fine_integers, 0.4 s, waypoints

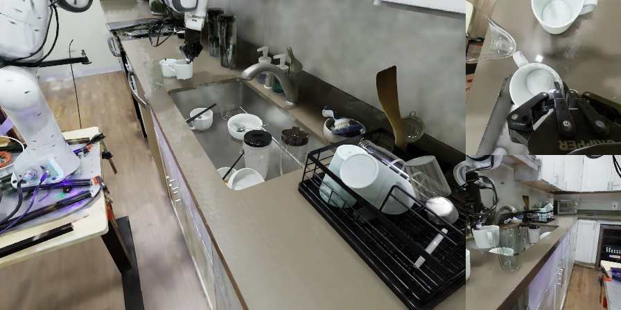R 617 231 93, -19 10 -98, 89 44 -13, 8. Camera 298 -952 499, 33 71 -62, 91 -42 0
61693,23133,9265,-15596,-24721,313,793

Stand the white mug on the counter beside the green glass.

59585,25571,8407,-16753,-23843,100,24
